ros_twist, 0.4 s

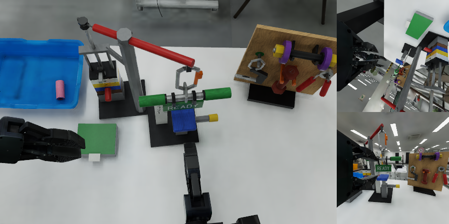R 347 -32 241, 97 11 -19, -19 -3 -98, 54. L 335 217 306, 1 -87 -49, 48 -43 76, 26. Camera 171 15 1012, 33 0 -94, 1 -100 0

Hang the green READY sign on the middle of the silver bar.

finished: true
